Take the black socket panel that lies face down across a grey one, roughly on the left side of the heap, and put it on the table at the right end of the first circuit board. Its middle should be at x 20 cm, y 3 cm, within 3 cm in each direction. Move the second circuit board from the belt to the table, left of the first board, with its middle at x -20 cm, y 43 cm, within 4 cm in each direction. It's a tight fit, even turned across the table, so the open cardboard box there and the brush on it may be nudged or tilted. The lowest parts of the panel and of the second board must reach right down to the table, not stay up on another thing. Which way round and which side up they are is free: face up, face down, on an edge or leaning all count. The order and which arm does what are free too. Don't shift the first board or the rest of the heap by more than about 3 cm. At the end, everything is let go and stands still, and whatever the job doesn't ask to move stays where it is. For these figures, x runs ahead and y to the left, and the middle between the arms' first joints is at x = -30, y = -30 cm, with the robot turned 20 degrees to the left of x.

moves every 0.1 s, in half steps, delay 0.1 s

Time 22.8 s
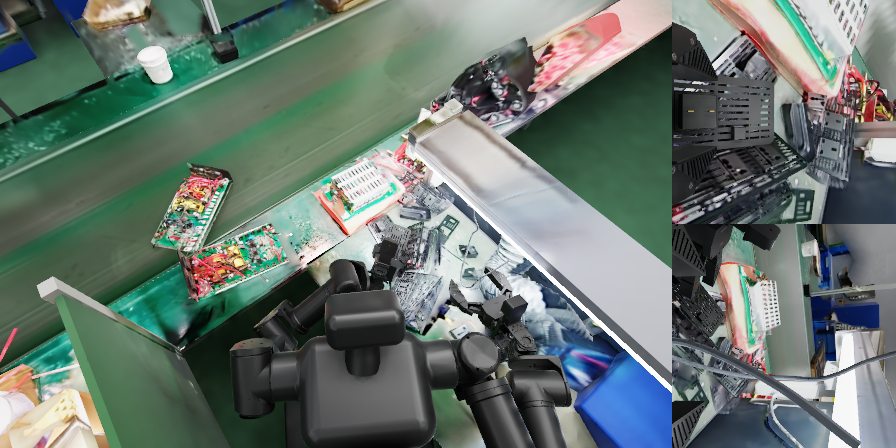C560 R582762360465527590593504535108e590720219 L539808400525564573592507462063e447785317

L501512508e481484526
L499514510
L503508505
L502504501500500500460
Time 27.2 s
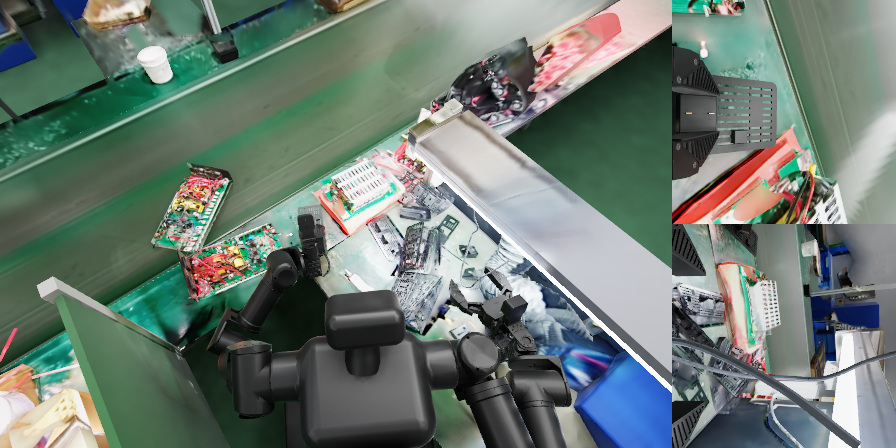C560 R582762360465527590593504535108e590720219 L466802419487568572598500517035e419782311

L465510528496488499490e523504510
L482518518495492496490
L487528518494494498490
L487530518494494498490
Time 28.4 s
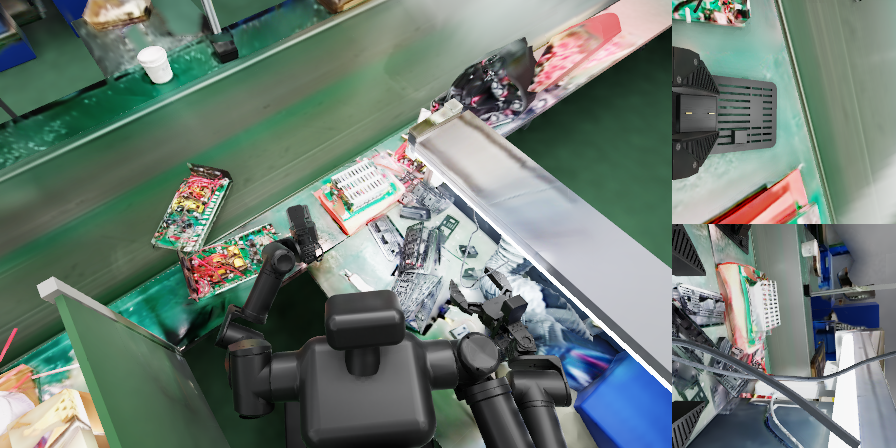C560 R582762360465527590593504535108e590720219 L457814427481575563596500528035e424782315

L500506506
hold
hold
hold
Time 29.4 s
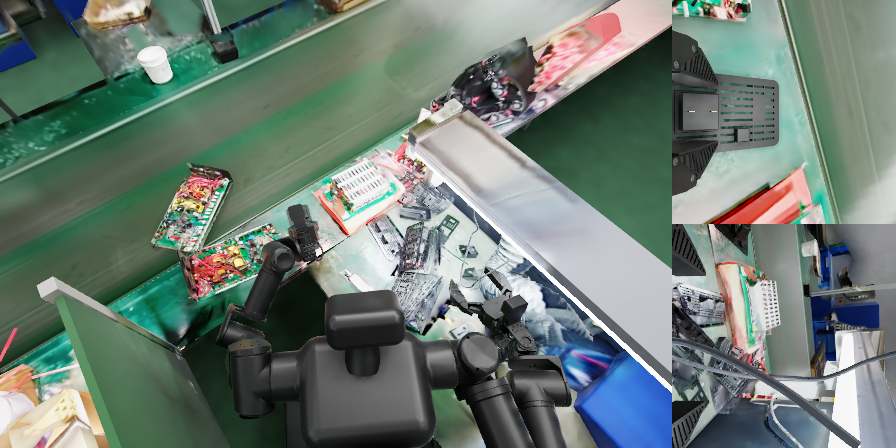C560 R582762360465527590593504535108e590720219 L458815428482576562596500528054e424781316

L497438500
L492426506
L488428511
L491446511
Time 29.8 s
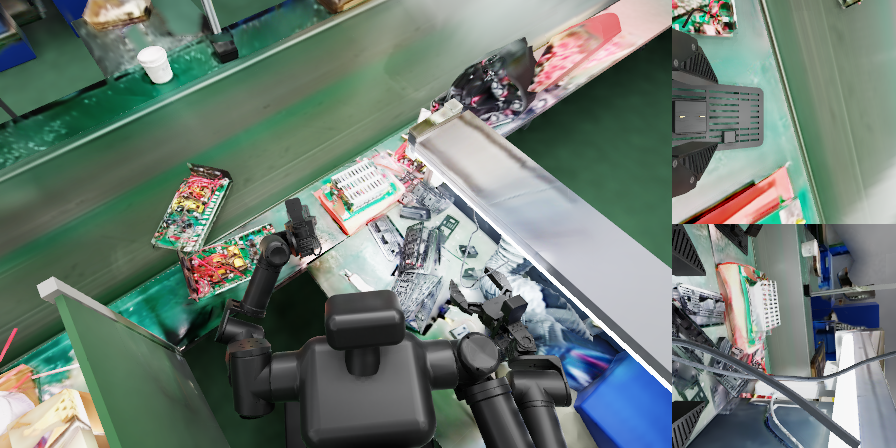C560 R582762360465527590593504535108e590720219 L456804428482576562596500528056e424780319

L493462508
L500482503
L500492503
hold
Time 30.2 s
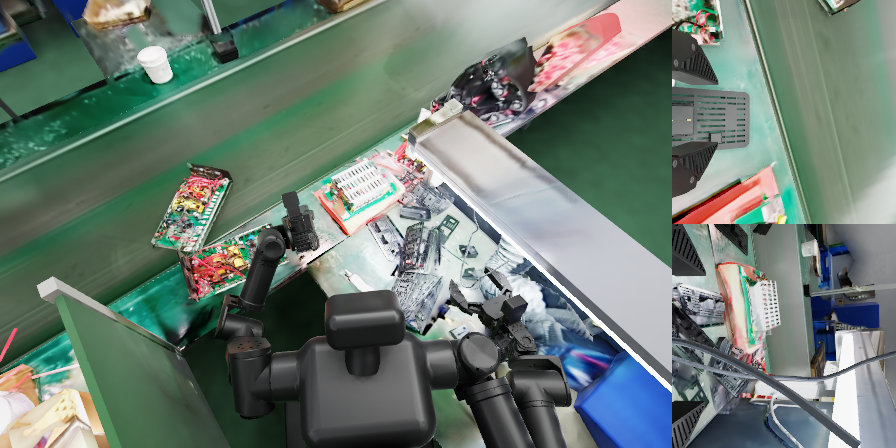C560 R582762360465527590593504535108e590720219 L455798429482576563596500528056e424778322

hold
L484488510503496500500e502498504
L437460533509486502500e505494510
L375430553516470506500e510490519
L319414558519458506500e513486525
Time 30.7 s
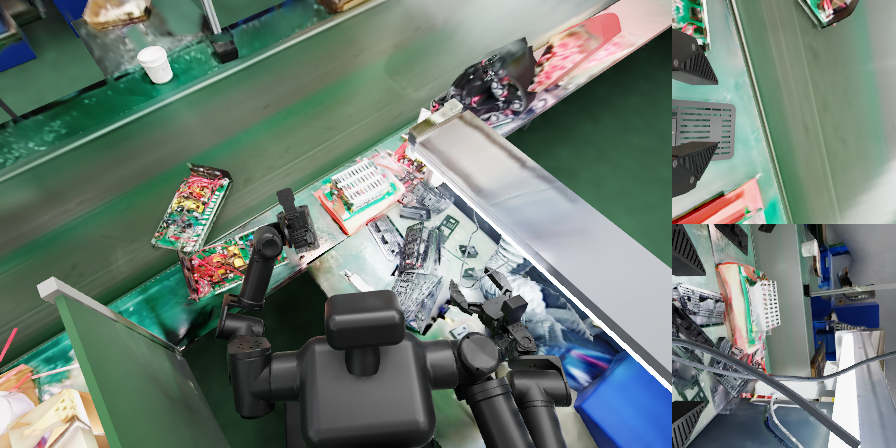C560 R582762360465527590593504535108e590720219 L446793433476573564594501535056e425777323

L285420539516450503500e515484526
L271440509508446499500e516484527
L286470479503448497500e516484524
L318498460498454493500e514488520
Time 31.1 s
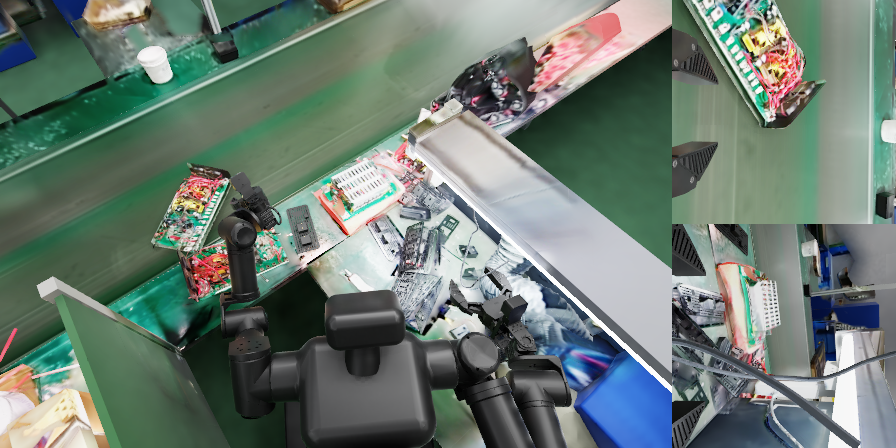C560 R582762360465527590593504535108e590720219 L404780438451566557576500565056e428774328

L365516455494464492500e513490516
L420518468495478493500e509492511
L471508488498492496500e503496505
L495502496
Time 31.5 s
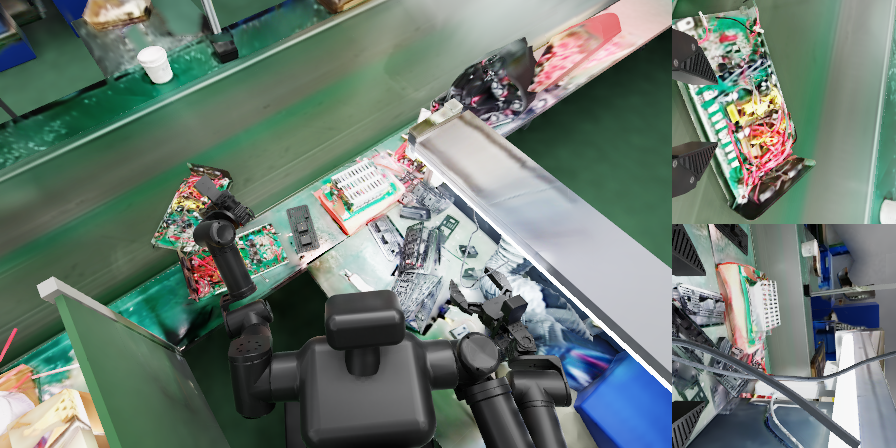C560 R582762360465527590593504535108e590720219 L380781431442569544561500580056e430773330

hold
hold
hold
L489506498500496497500
L477512496498492496500
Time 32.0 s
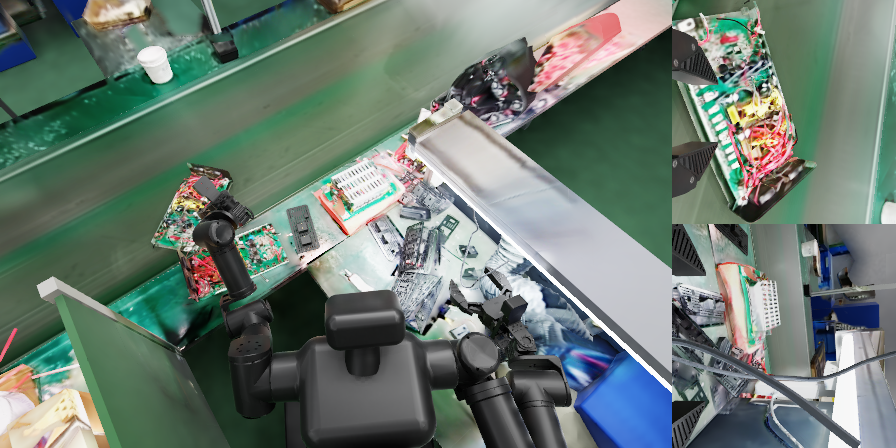C560 R582762360465527590593504535108e590720219 L379782431443569543560500580056e430772331

L455524491498482493487
L438530486498476493487
L447528488497482495490
L448528490498482493485
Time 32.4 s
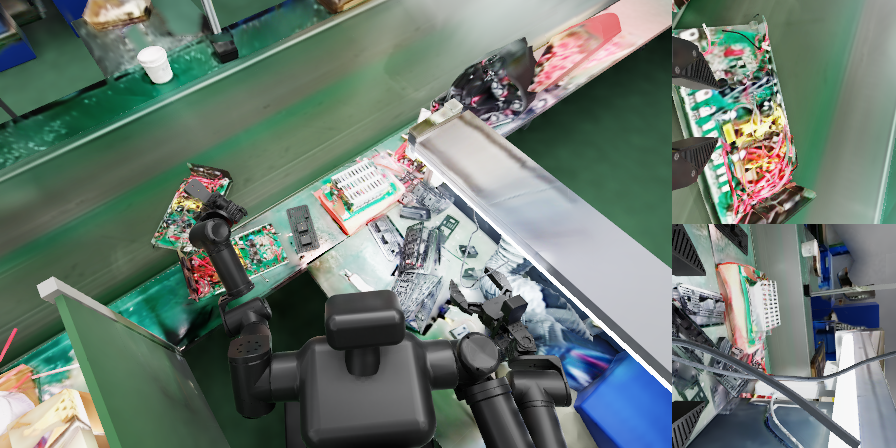C560 R582762360465527590593504535108e590720219 L371787429441573535551499586046e429771332

L441532492498478493488
L443532490498480493491
L457532495498484493494
L466530497498486496500
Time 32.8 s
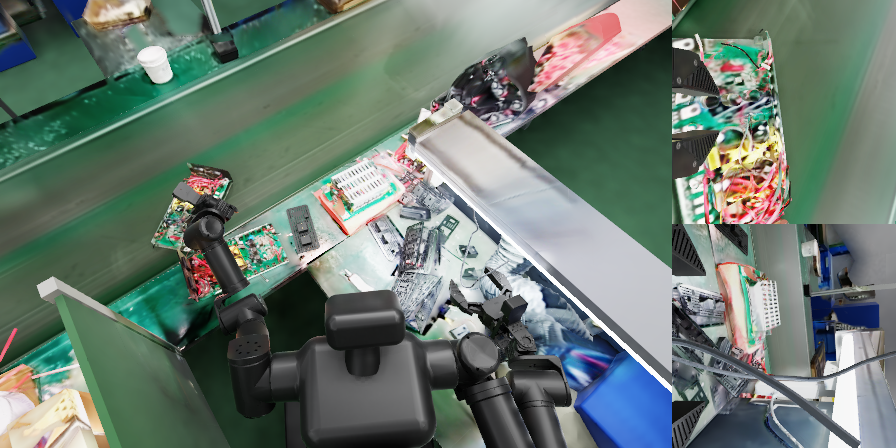C560 R582762360465527590593504535108e590720219 L361793428441576527539498592033e426768333

L472528499498488496500
L476522500498490496500
L480516499498492499500
L484512500500494500500
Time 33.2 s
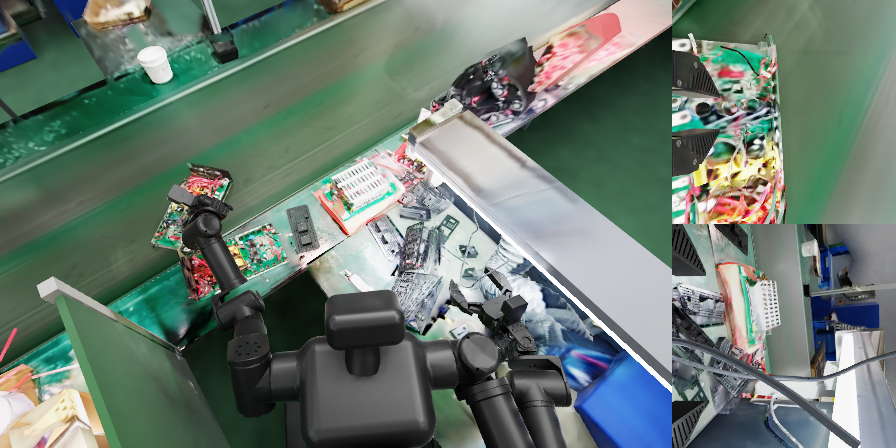C560 R582762360465527590593504535108e590720219 L356798428441578521531498595031e424766335

L487510500498496499500
L487508500498496499500
L484508500500494500500
L484510500501494498500e486494498
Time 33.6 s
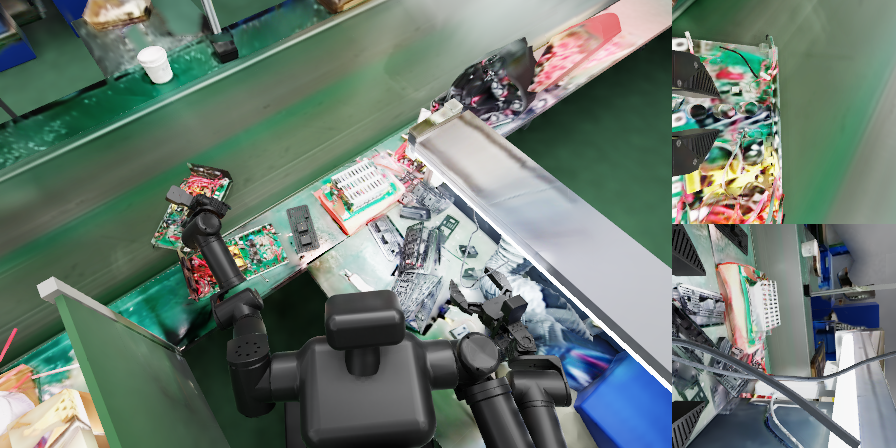C560 R582762360465527590593504535108e590720219 L354801428441579519528498596031e423764336

L490508499e486494498
L491502498
hold
hold
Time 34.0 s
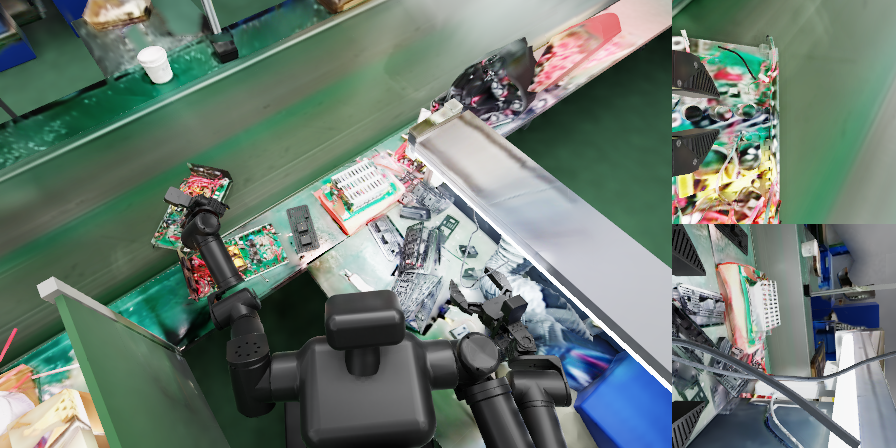C560 R582762360465527590593504535108e590720219 L353802428442579518526498596031e422764335

hold
hold
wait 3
L497506500
L496512502
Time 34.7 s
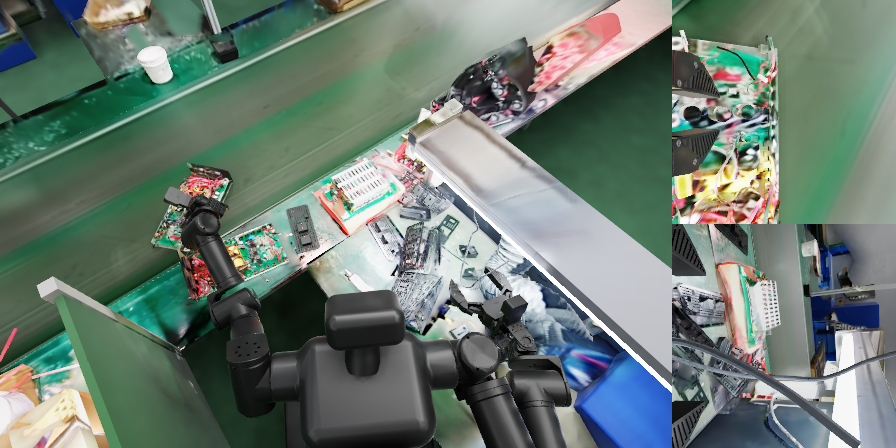C560 R582762360465527590593504535108e590720219 L353802428441579518526497596031e422764335

L492518501
L492520501
L492518501
L493516502
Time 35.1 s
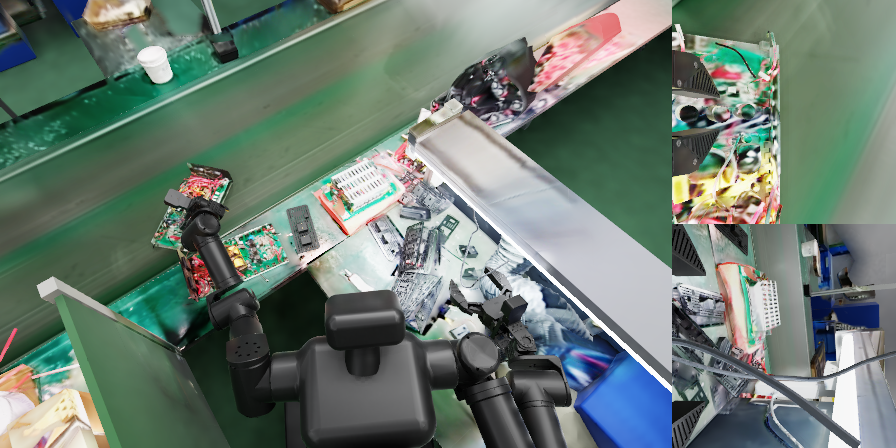C560 R582762360465527590593504535108e590720219 L351806428441579518526497596031e421763335

L493516502
L493514502499498502500
L493514502
L493514502
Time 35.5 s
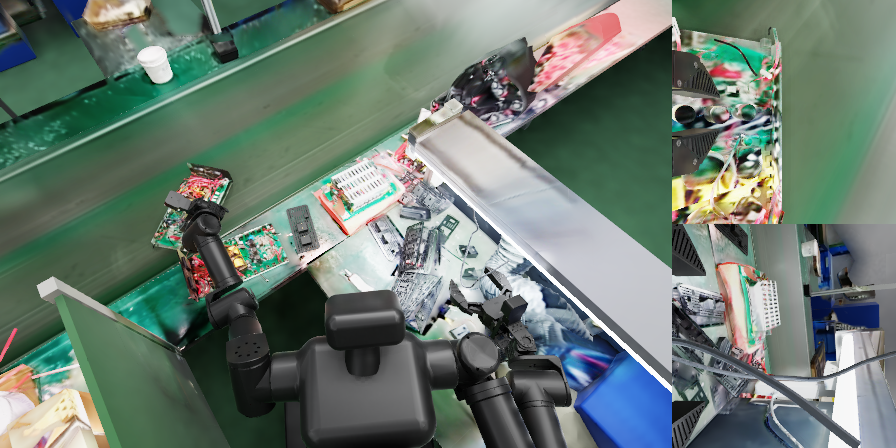C560 R582762360465527590593504535108e590720219 L350809428441579517526498597031e420763335

L492514501
L494510500
L496510502e487494497
L493510502e486494498
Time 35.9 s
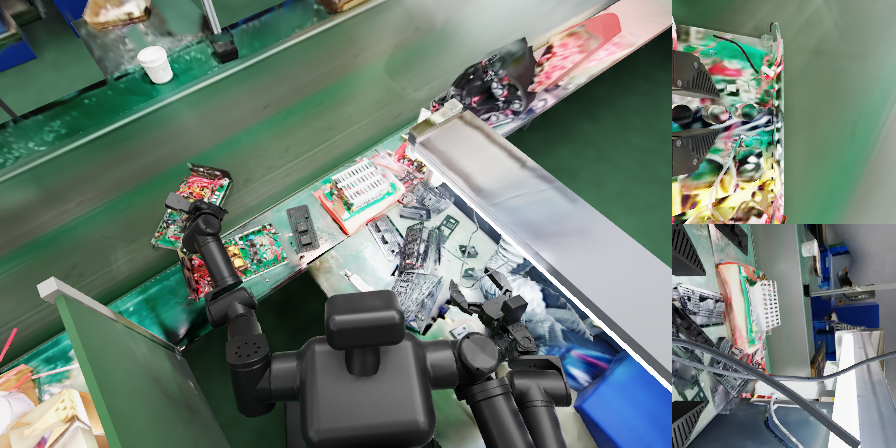C560 R582762360465527590593504535108e590720219 L349812429441579518526497597031e419762336

L491508498
L500504500499502502470
L499498502499500502470
L500498500499500502479
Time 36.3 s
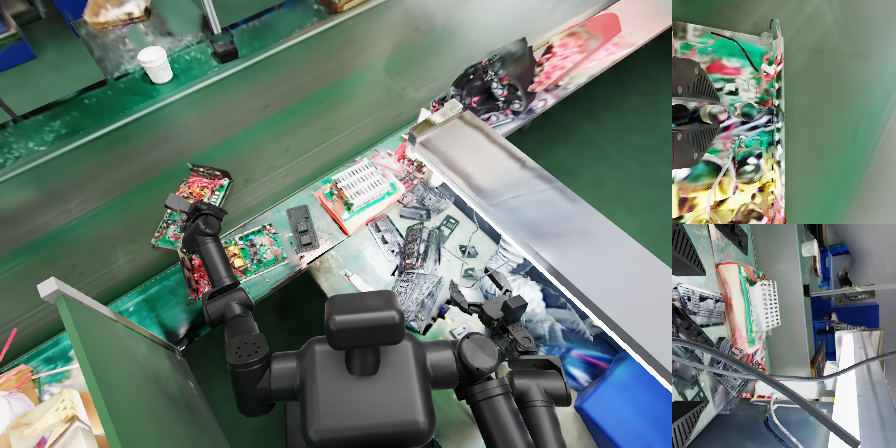C560 R582762360465527590593504535108e590720219 L348813429441579517526498597021e418761335

L498500499500500500482
L498500499500500500482
L498500499500500500482
hold
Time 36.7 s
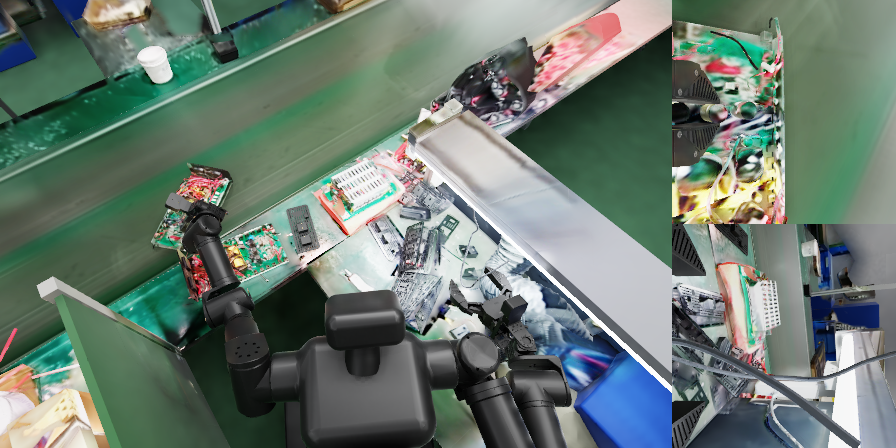C560 R582762360465527590593504535108e590720219 L348813429441579517526498596019e418761335

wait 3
L496496502
L492494503500502500490
L484486510500508500490
L474478518500512500490
L469478521502516501490
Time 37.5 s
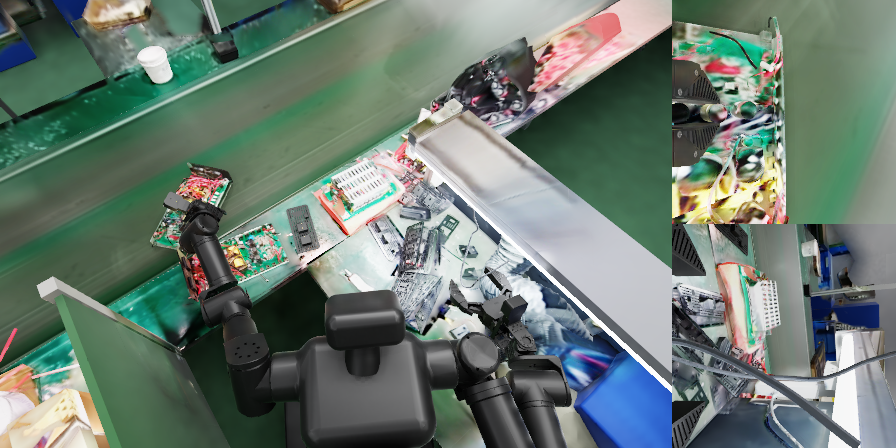C560 R582762360465527590593504535108e590720219 L347813430442579518530500595019e416760336

L468480525504518501490
L467480514504518501490
L468480504504518501490
L470482492504518501490
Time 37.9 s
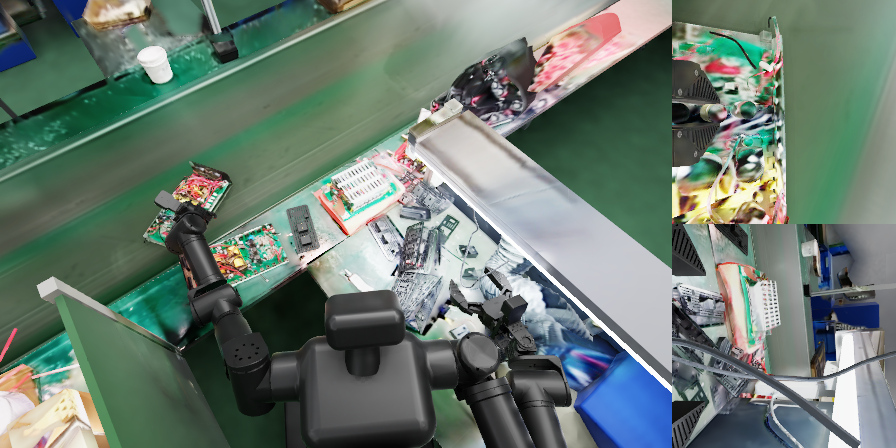C560 R582762360465527590593504535108e590720219 L341813431445580525542500591019e410755335

L474482488503514503490
L476482488503510503490
L484482497504506501490
L486482498504504501490
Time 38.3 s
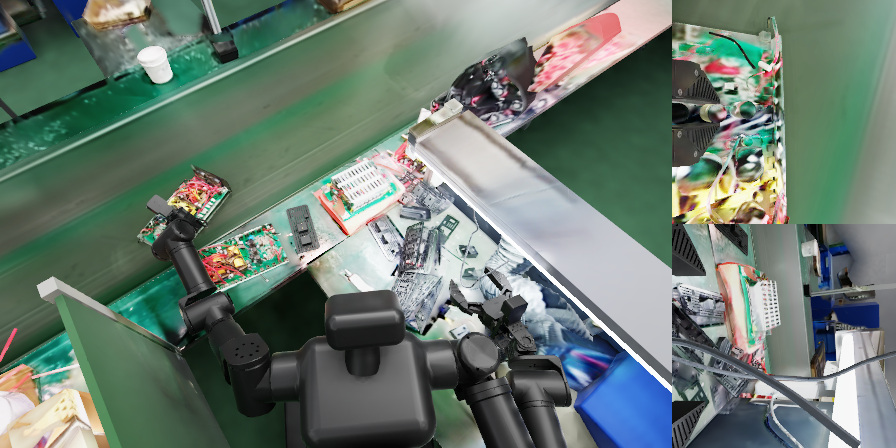C560 R582762360465527590593504535108e590720219 L337813428448580530550500587019e406757330

L486482498504504501490
L484482497504506501490
L484482497504506501490
L487482500504504501490
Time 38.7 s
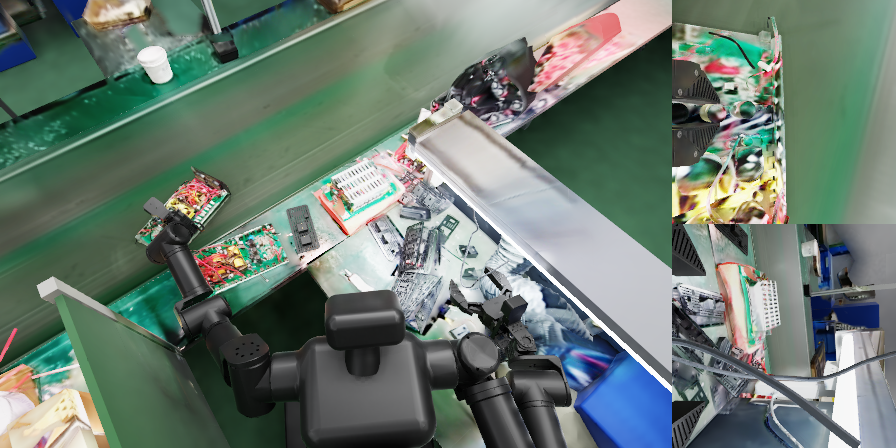C560 R582762360465527590593504535108e590720219 L335812426449580532554500584019e404758328

L487482500
L487482500504504501490
L487482502
L490482505
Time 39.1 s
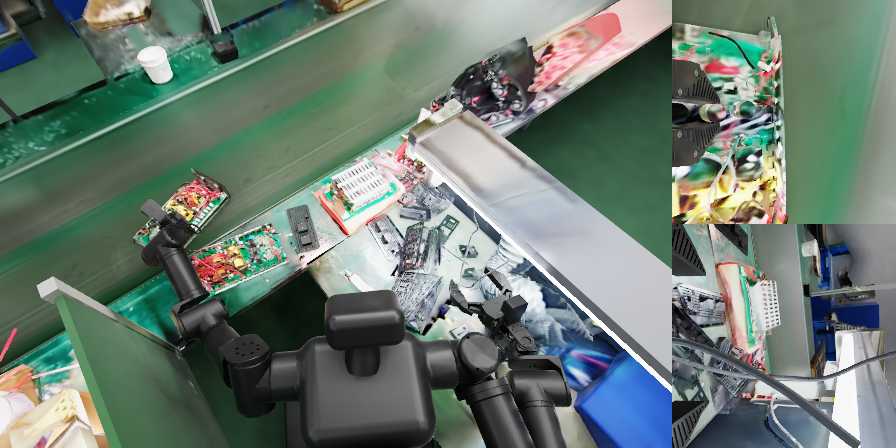C560 R582762360465527590593504535108e590720219 L334812425450580534556500583019e402758326

L495484509
L495484509
L495484509
L495484509
L496484507
L495486506
L496488505
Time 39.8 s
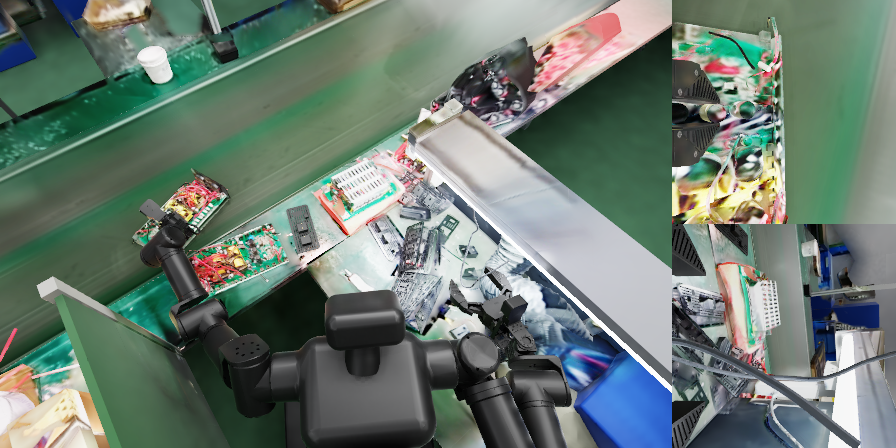C560 R582762360465527590593504535108e590720219 L334812425450580534556500583019e402758326

L497492503
L499494502
hold
hold
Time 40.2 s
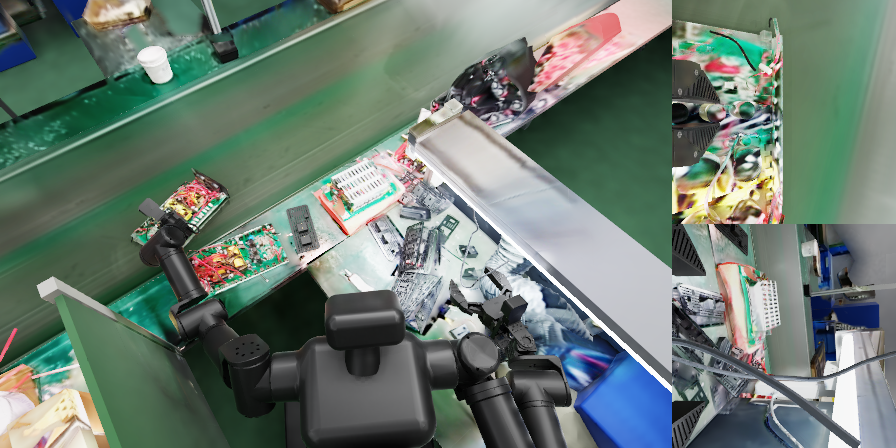C560 R582762360465527590593504535108e590720219 L333810425450579535556499583020e402758326

hold
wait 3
L503502497499504502490
L505502494499508502490
L508504491500514500490
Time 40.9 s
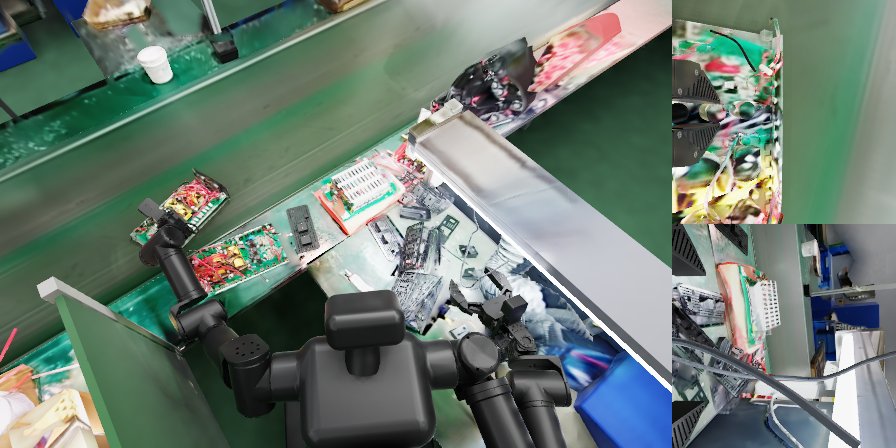C560 R582762360465527590593504535108e590720219 L333810425450579536557498582020e401758325

L512508486498518499490
L516510485497520500490
L520516486497520500490
L523520488497518500490
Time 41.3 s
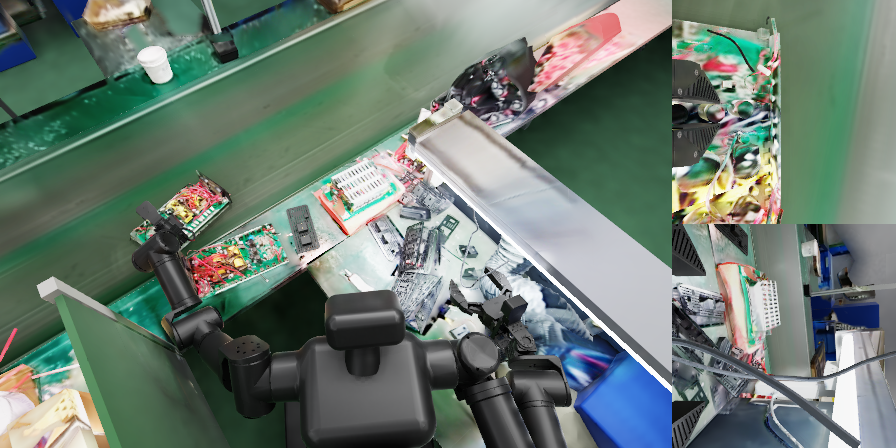C560 R582762360465527590593504535108e590720219 L334809423454578542566498576020e398760320

L523520488496514499490
L525522490494512498490
L526524491496514499490
L526524491497514497490
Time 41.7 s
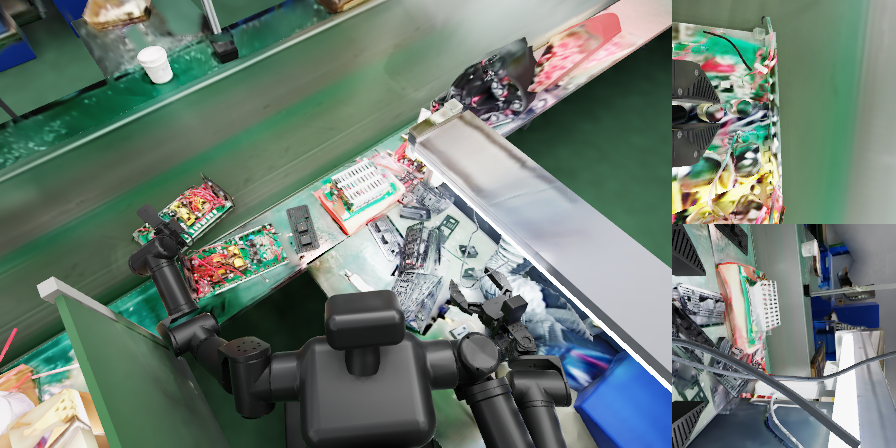C560 R582762360465527590593504535108e590720219 L336809422457577546572498570019e396761316

L523524491495510496490
L522522493494508498490
L520518496496506499514
L518520494497506497510
